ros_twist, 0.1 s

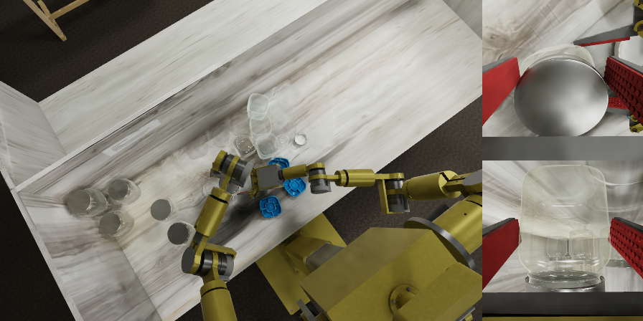R 474 111 61, 40 77 -50, -89 46 0, 79. L 512 121 115, 0 -5 -100, -63 -77 4, 75. Camera 333 186 1257, 18 -12 -98, -57 -82 0

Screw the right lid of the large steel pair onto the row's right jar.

right_twist: {linear: {x: 0.004, y: -0.012, z: -0.001}, angular: {x: -0.02, y: 0.02, z: -0.01}}
right_gripper: {position: 0.067}
left_twist: {linear: {x: -0.003, y: -0.004, z: 0.003}, angular: {x: 0.01, y: 0.00, z: -0.20}}
left_gripper: {position: 0.066}
